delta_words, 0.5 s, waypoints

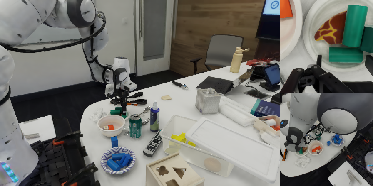R -104 588 945, -1 100 -2, -11 2 99, 77. Camera 628, 0 44 90, 100 1 0

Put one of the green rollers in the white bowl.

R right 2 down 14 away 4 tipaway 1 open 1
